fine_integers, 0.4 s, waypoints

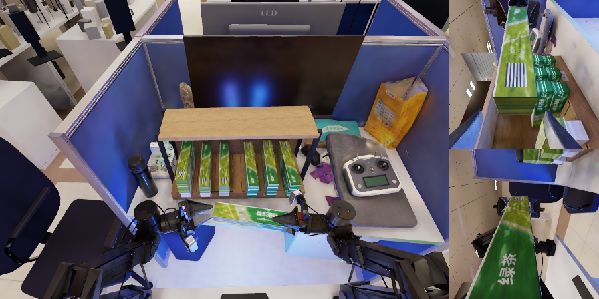R 204 -97 186, 9 100 -2, 7 -2 -100, 33. L 242 101 189, 26 -97 -1, 2 1 -100, 62. Camera -84 36 849, 66 1 -75, -1 -100 -3
20413,-9691,18647,-15873,174,-1227,3322,24246,10140,18909,-2539,20883,-20621,6219

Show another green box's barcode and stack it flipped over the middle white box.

20381,-9693,18584,-15882,197,-1186,2246,24065,6413,18628,-1182,20848,-21170,6308
